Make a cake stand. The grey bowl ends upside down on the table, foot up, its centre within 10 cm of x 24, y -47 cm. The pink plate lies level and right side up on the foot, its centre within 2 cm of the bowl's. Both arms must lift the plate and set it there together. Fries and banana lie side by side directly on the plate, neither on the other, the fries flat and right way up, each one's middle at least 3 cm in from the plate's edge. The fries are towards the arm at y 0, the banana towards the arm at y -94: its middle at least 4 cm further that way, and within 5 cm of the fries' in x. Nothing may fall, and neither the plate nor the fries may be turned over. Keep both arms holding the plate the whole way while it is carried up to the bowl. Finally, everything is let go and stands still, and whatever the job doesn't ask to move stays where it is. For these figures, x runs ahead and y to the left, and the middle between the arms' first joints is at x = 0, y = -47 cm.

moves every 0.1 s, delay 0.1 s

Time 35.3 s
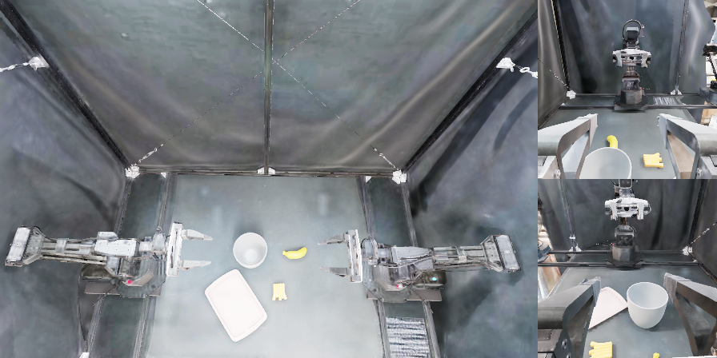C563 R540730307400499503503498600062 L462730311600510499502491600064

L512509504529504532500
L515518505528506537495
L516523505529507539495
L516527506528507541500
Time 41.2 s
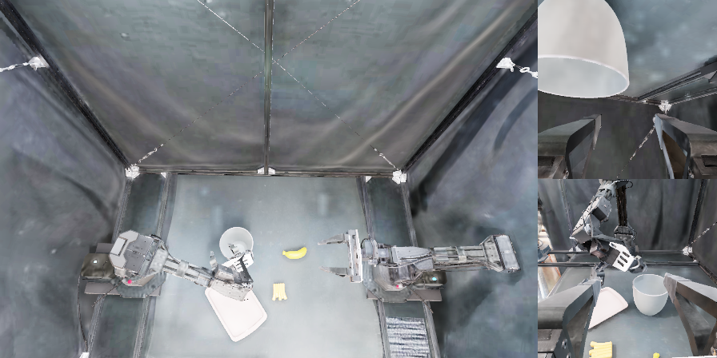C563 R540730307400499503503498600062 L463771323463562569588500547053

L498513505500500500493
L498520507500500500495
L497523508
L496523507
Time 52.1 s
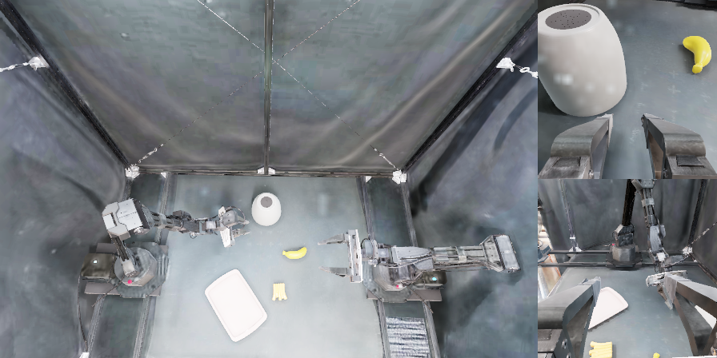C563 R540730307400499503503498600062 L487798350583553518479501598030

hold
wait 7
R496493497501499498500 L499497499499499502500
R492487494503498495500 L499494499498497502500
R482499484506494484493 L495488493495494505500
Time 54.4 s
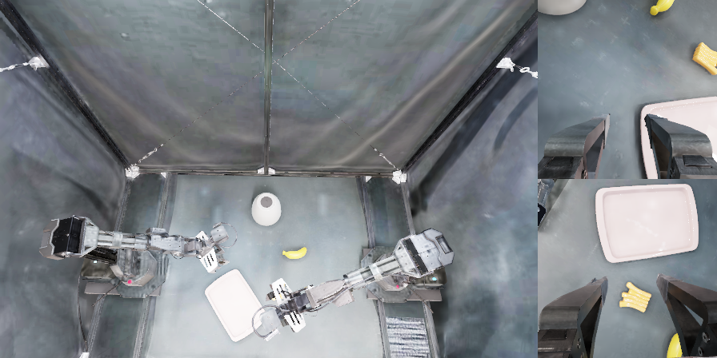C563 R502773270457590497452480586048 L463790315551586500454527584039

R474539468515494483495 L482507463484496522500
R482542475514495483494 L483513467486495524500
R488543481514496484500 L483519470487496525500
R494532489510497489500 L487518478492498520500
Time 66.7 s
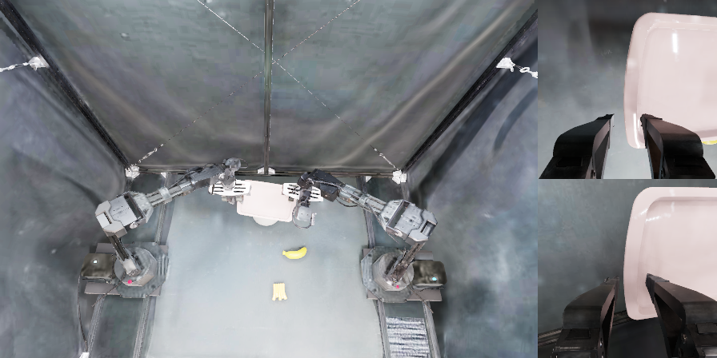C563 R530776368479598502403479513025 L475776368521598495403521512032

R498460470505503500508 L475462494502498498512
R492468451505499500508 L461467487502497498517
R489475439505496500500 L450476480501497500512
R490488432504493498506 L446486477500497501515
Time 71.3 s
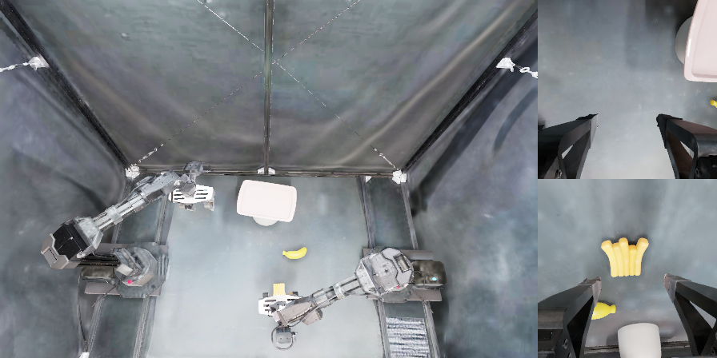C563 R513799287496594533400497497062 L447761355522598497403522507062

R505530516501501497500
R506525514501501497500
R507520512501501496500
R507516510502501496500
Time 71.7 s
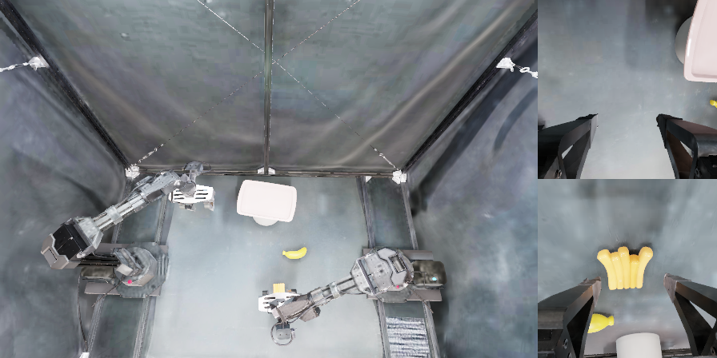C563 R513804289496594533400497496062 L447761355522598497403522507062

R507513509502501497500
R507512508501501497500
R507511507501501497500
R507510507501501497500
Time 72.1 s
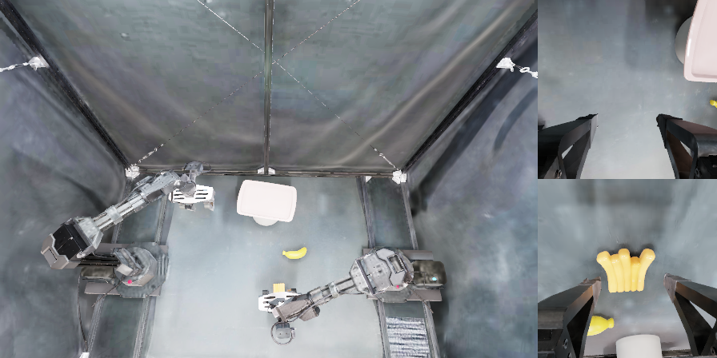C563 R513805289496594533400497496062 L447761355522598497403522507062

R507509508501501497500
R505508507501501497500
R503505504
R501502501
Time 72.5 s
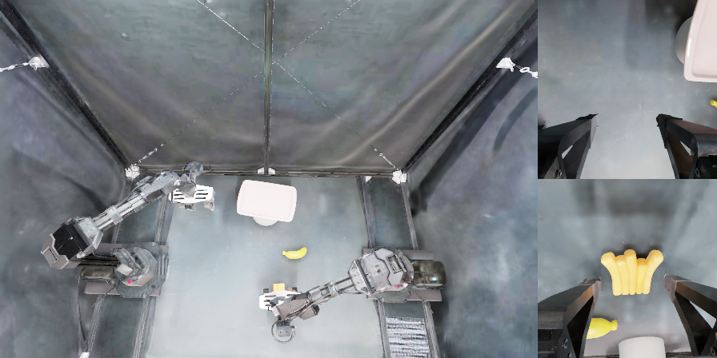C563 R514807291499594534400500497062 L447761355522598497403522507062

hold
hold
hold
hold
R499499500500500501464
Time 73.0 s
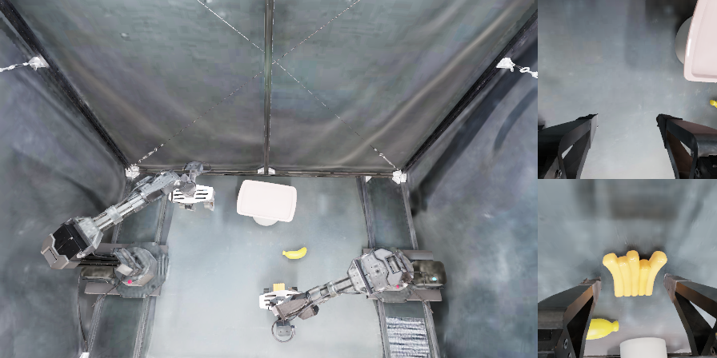C563 R515808291499594534400500497062 L447761355522598497403522507062

R500499500500500500464
R500500499499500500477
R499500499500500500483
R499499499500500501483
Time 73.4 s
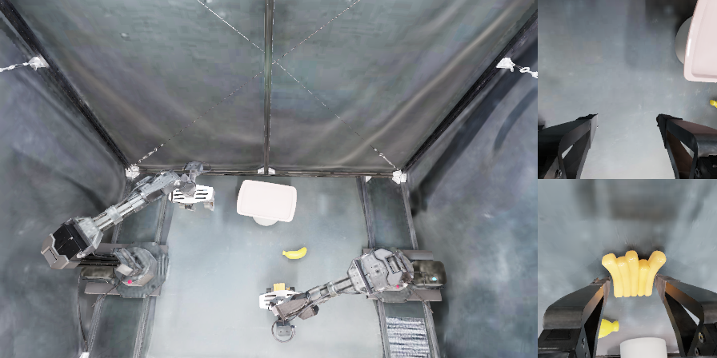C563 R515808291499594534400500497044 L447761355522598497403522507062

R500499500500500500483
R498495498
R497490497500500501490
R495475497500497501490
R495461495499494501490
R493445499499492502490
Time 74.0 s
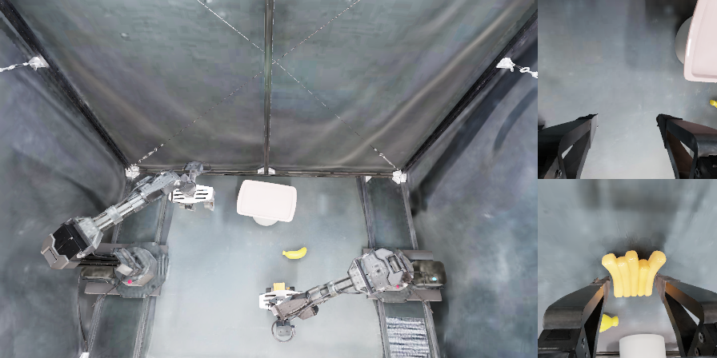C563 R514802291500594535400502494044 L447761355522598497403522507062

R493437506499491502490
R490435520499494503490
R488437533499498504490
R486445546500504504490
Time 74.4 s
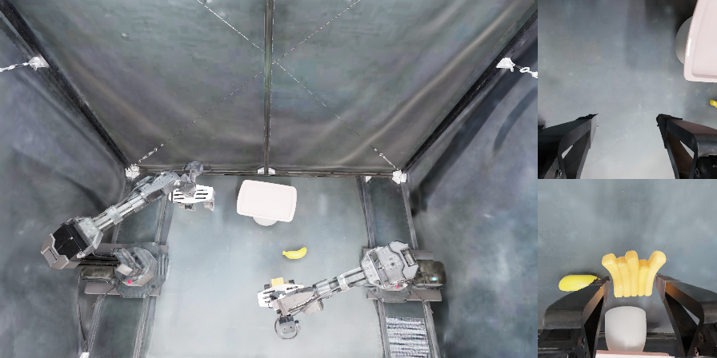C563 R512782296496594534401501485044 L447761355522598497403522507062

R486451553500506504490
R485458558500508504490
R485463560500509504490
R484468563500510504490
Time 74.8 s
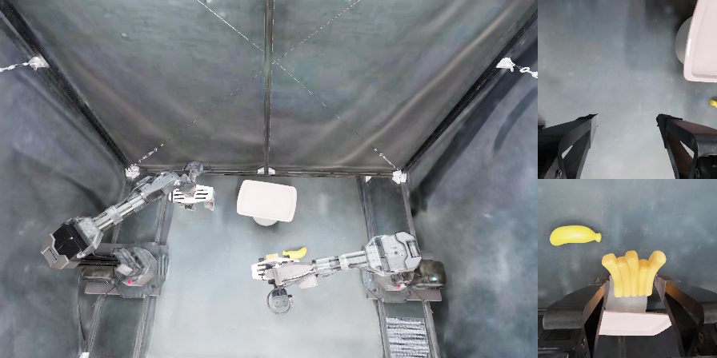C563 R506768316495594534400497493044 L447761355522598497403522507062

R484474564500510503490
R484482565500510502490
R484485566500509502490
R484489567501508501490
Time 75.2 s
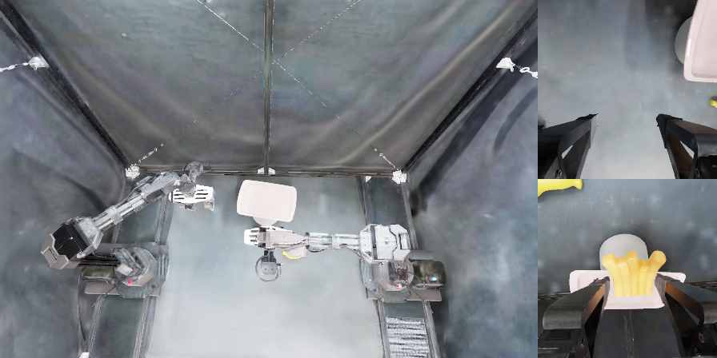C563 R501761339497594534400495505044 L447761355522598497403522507062

R484493567501508501490
R488505565500507499490
R492514563500507497490
R495525552499506497490
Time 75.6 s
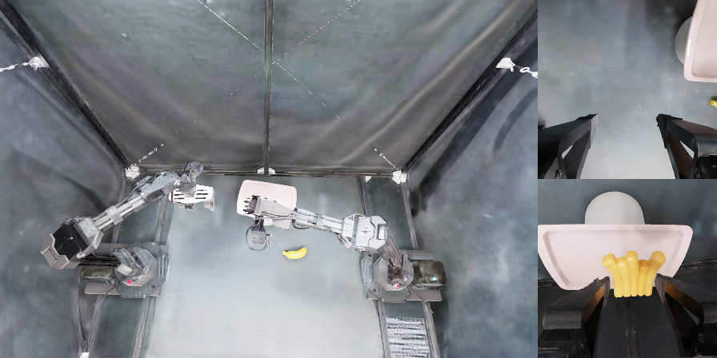C563 R497763363502594534401497513044 L447761355522598497403522507062

R496531541499505497490
R497528524
R497525512
R497518503
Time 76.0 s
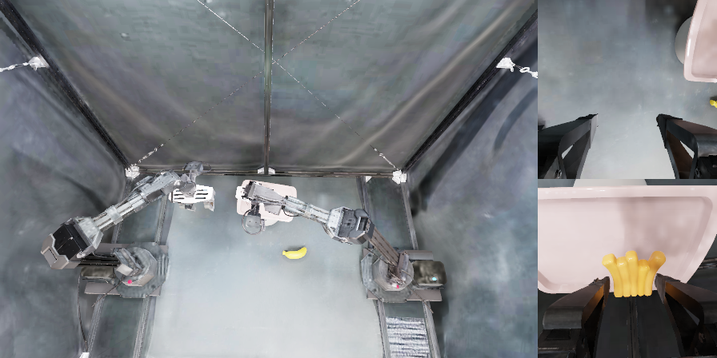C563 R496774374506594533402500518044 L447761355522598497403522507062

R499517500
R500511499
R501507499
R502503500
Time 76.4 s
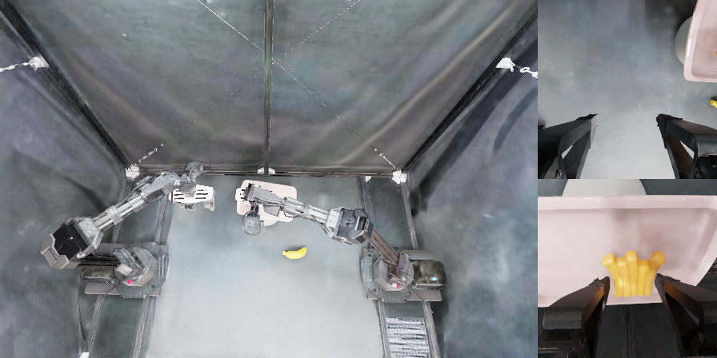C563 R496778374505594533401500517044 L447761355522598497403522507062

hold
hold
hold
hold
R500498499
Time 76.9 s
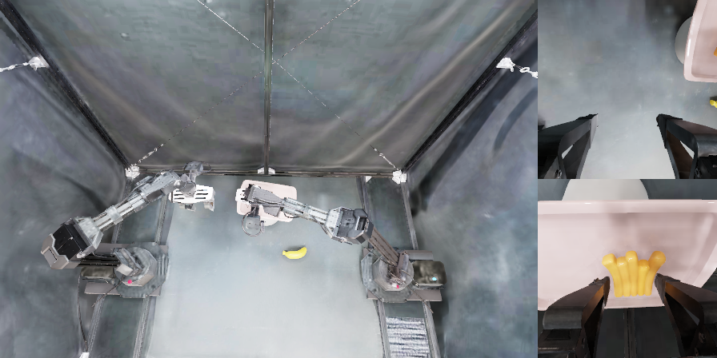C563 R496779374506594533402500517044 L447761355522598497403522507062

R500497500
hold
R500497500
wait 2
R500498500
R499498500
R500498500
R499498499
R500498500
hold
R500499500500500500514
R499499500500500500512
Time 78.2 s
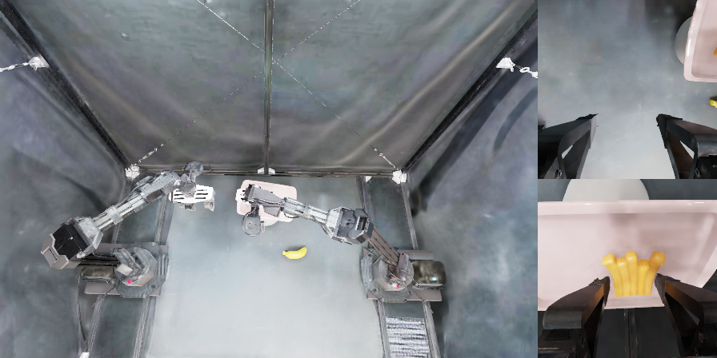C563 R496779374506594533402500518046 L447761355522598497403522507062

R499500500500500500509
R500500500
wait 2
R498493499
R496488497501500501500
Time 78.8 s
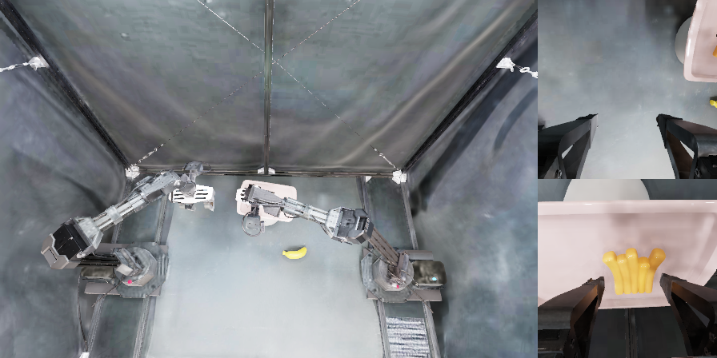C563 R496778374506594533402500518055 L447761355522598497403522507062

R498480493500501501500
R500476490500502501500
R504470481498507506500
R507465475498512511500
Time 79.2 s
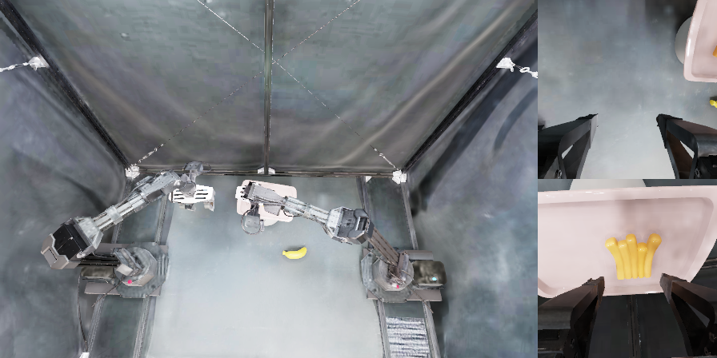C563 R497771372505594533403497523055 L447761355522598497403522507062

R517472465496517513500
R525482459494519513500
R532494451492519511500
R537502447491518509500
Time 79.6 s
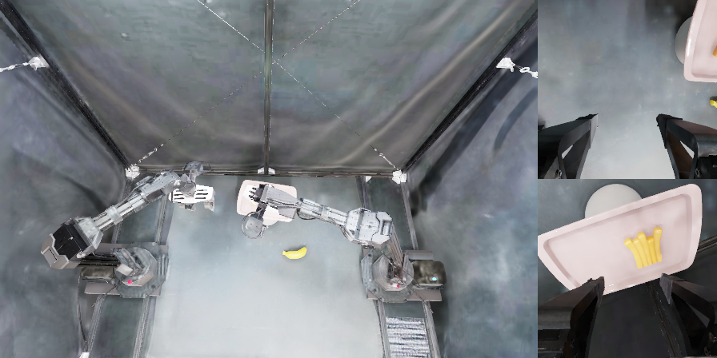C563 R505761360496596528413483547055 L447761355522598497403522507062

R539512444490518507500
R540519443489518506500
R539530444488521505500
R538537447488523504500
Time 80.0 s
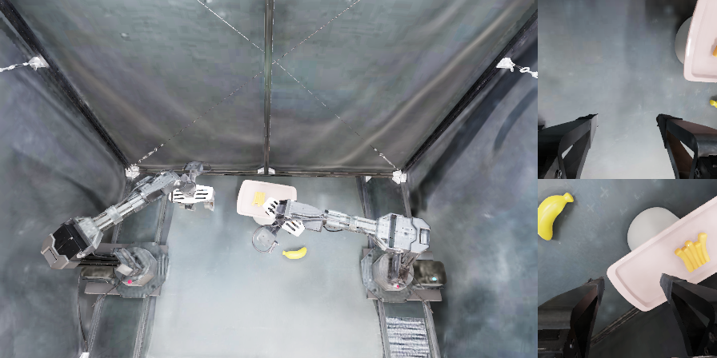C563 R518764341491598518431481570055 L447761355522598497403522507062

R533548453487528502500
R530555458486532500500
R523560469487533497500
R518561476488531495500
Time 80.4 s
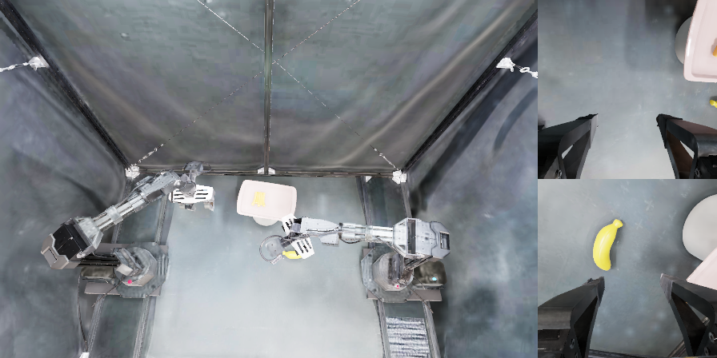C563 R528778328492599507465491593055 L447761355522598497403522507062

R512552485492522493500
R509543490494513492500
R506528494497506494500
R505519496498503495500
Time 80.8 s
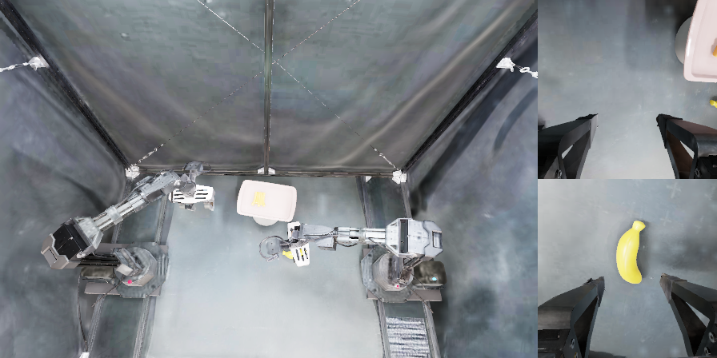C563 R530790324497600501485498599055 L447761355522598497403522507062

R505514497498501496500
R504513498499500497500
R505512498499500497500
R505512497499500496500
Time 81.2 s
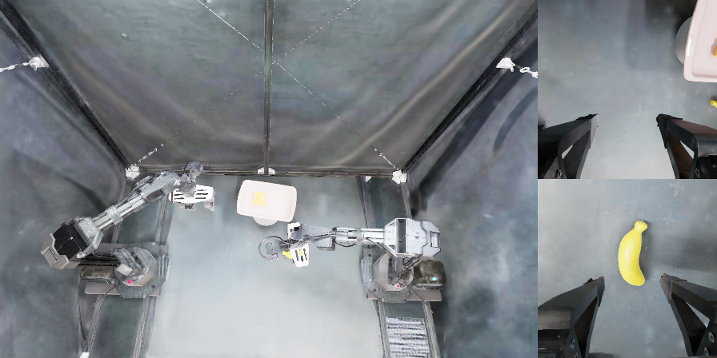C563 R530791324497600501485499599055 L447761355522598497403522507062

R504509498499500497500
R502506498
R501503499
hold
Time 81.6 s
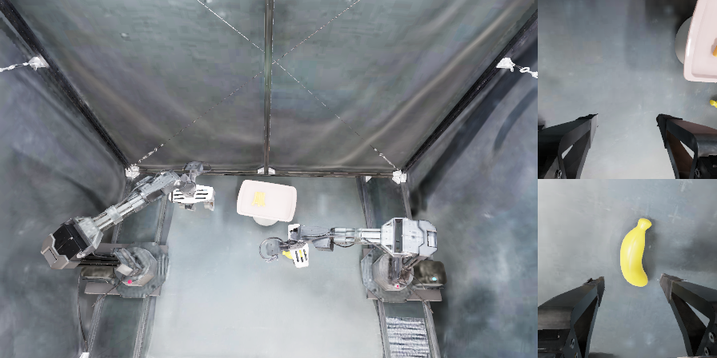C563 R531793324500600500486500599055 L447761355522598497403522507062

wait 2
R500504500
R499507500
R499515500
R499522500
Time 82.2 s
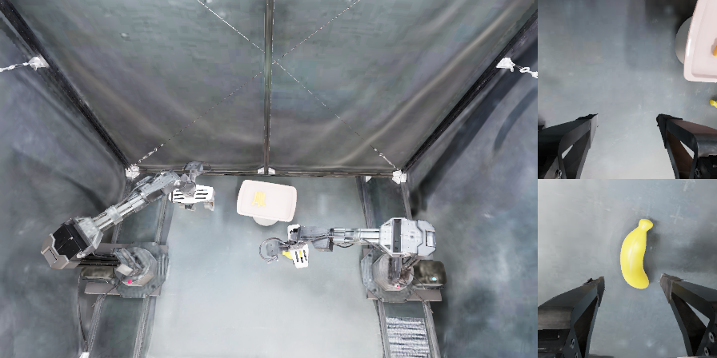C563 R531796324500600500486500599055 L447761355522598497403522507062

R499525500
R499525500
R499520500
R499515500
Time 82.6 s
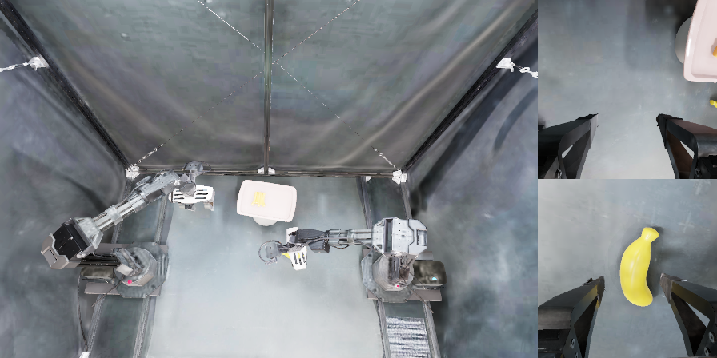C563 R531805324500600500486500599055 L447761355522598497403522507062

R500509500
R500505501
R500503500
hold
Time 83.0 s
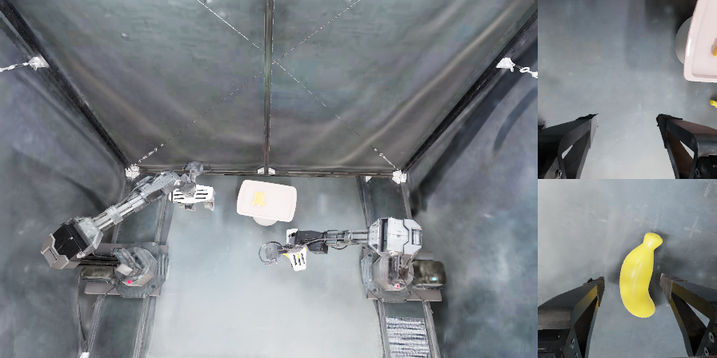C563 R531807324500600500486500599055 L447761355522598497403522507062

hold
hold
hold
R500500500500499500460
R500500500500499500460
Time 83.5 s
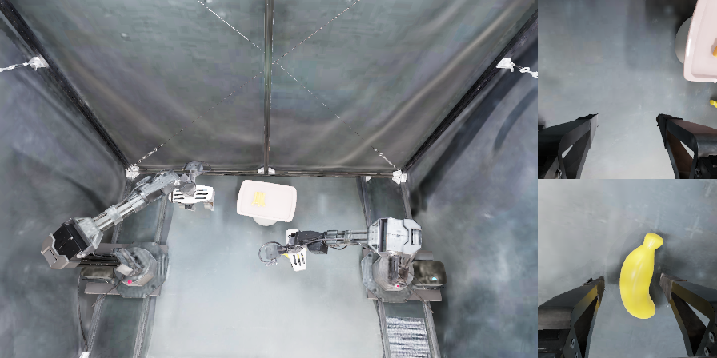C563 R531807324500600500485500599041 L447761355522598497403522507062

R499499500500499500471
R500499501500500500485
R499499500500500500485
R499499500500500500485
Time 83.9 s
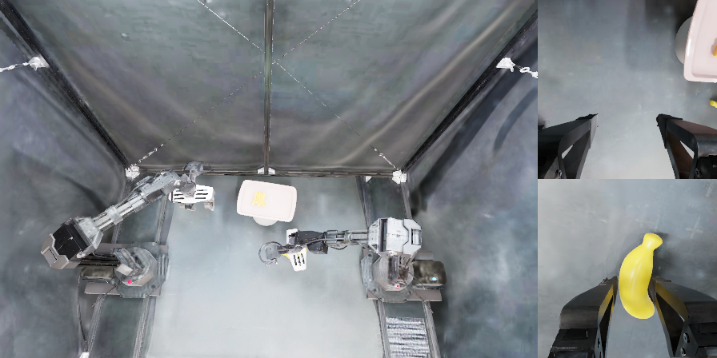C563 R531807323500600500485500599027 L447761355522598497403522507062

R498495501
R496490501500499501490
R493475502501492503490
R491461503501486504490
R489444506502476506490
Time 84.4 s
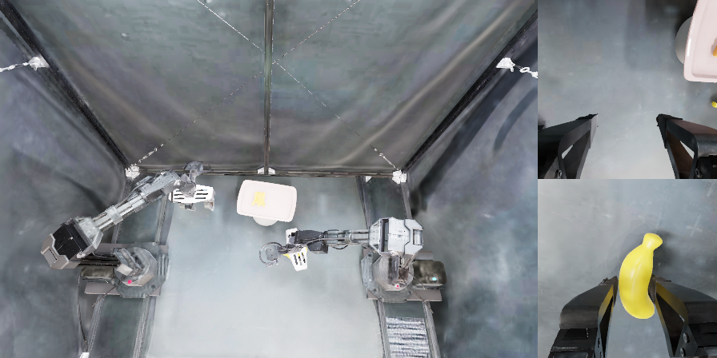C563 R531802324501600499476501597027 L447761355522598497403522507062

R488435510503470507490
R486429516504469509490
R485427522505471510490
R483429532506474510490
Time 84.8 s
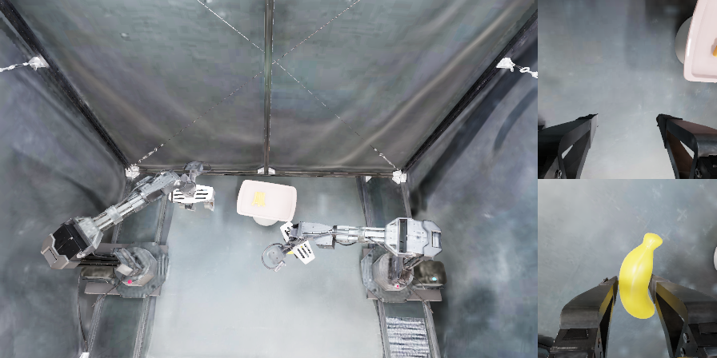C563 R527780327493600501439494579027 L447761355522598497403522507062

R481432539507476509490
R479441546507478506490
R479448552507479504490
R479466557506479500490
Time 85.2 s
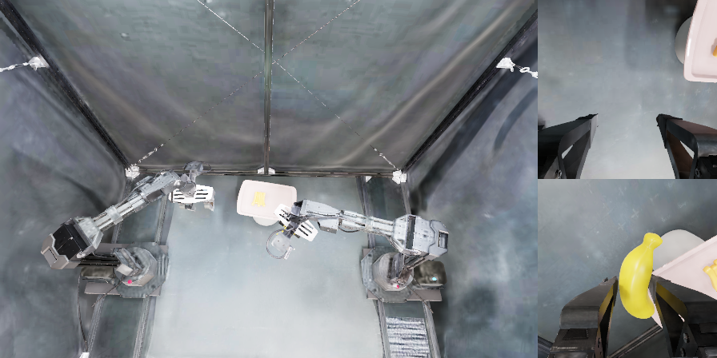C563 R520760341484599505418484554027 L447761355522598497403522507062

R479478560505478497490
R483503557502478492490
R487522553499479489490
R492534540497484489490
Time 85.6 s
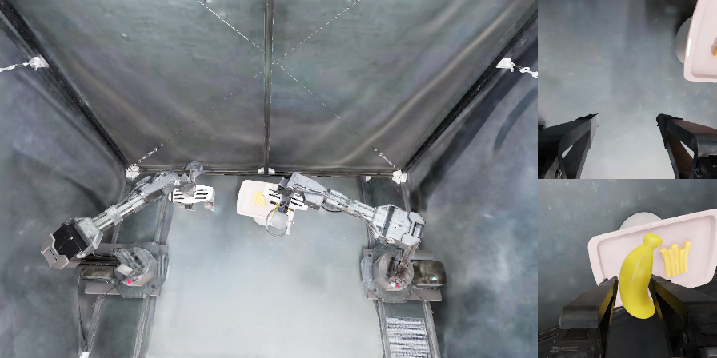C563 R514761361492600504404491526027 L447761355522598497403522507062

R495539530496490491490
R497532517497495495490
R498526509
R498518504
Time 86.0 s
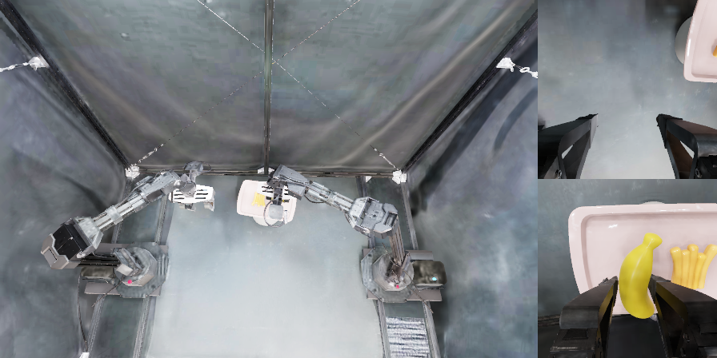C563 R513774368501600500401501517027 L447761355522598497403522507062

R500515502
R502509502
R502505502
hold
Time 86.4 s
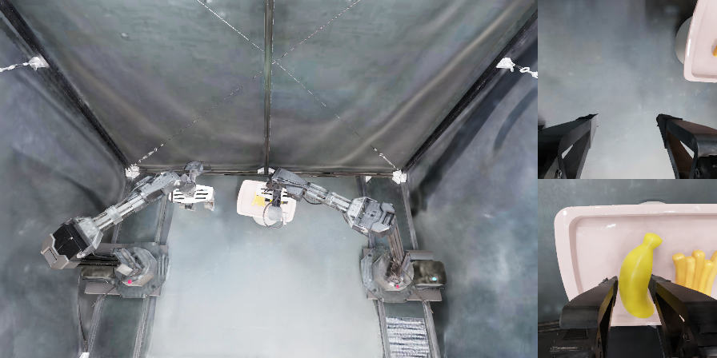C563 R513778368500600500401500517027 L447761355522598497403522507062

R502500501
R502499501
R502498501
R502498501
R502498501
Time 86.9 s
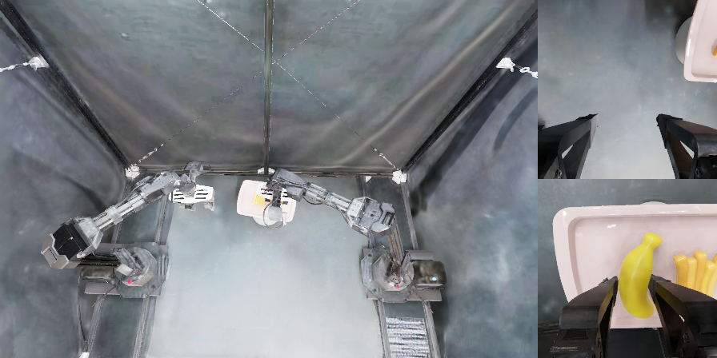C563 R513779368500600500401500517027 L447761355522598497403522507062

R501498500
R500497500
R500496500
R500497500
R500497501
R499497501
R499497500
R499497500501500500515
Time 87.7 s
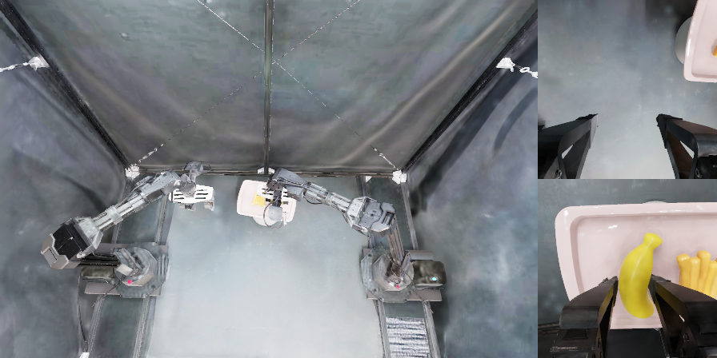C563 R513779368501600499401501517027 L447761355522598497403522507062

R499498501501501500515
R500499501500501500511
hold
R498499500
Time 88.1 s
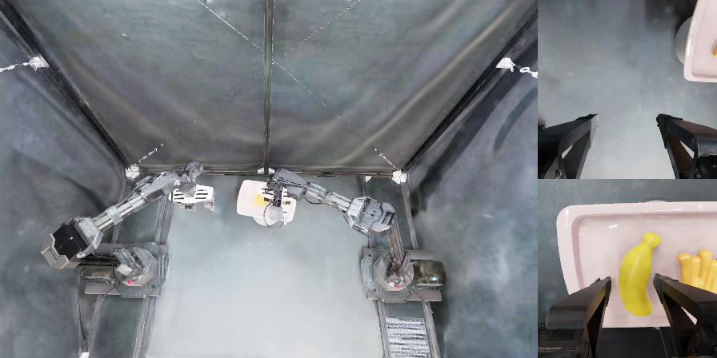C563 R514779368501600499401501517041 L447761355522598497403522507062

R498499500
hold
R499495500
R498488501501500501500
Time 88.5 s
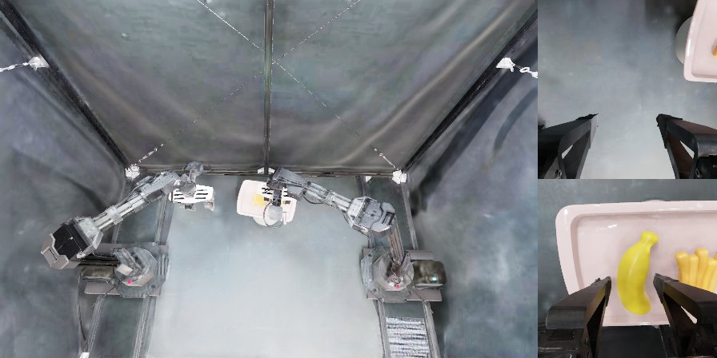C563 R513777368500600500402500518041 L447761355522598497403522507062

R501479499501500501506
R506472497500500500506
R521467491500501500509
R533468486500501501506
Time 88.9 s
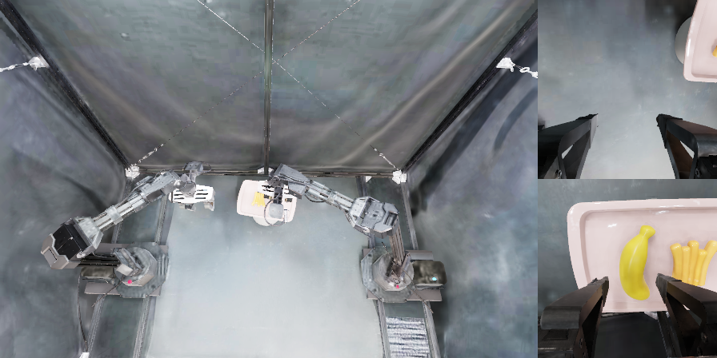C563 R515769367500600500402500518049 L447761355522598497403522507062

R552477479500502500509
R564487474499503499506
R567497473499503498508
R566504473499503498506
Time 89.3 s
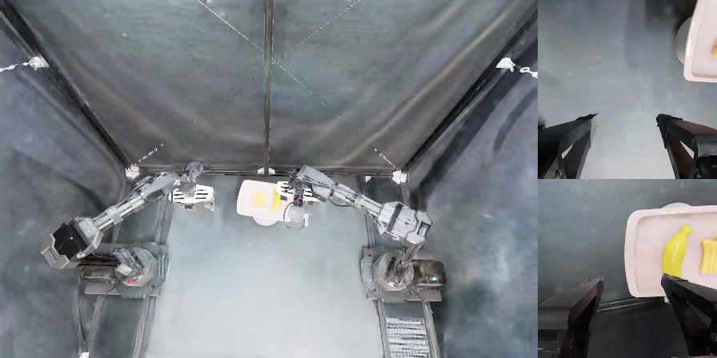C563 R535759359498600501402498521059 L447761355522598497403522507062

R550509478499503498500
R536512485498502497500
R520512492498501497500
R510511497498501497500
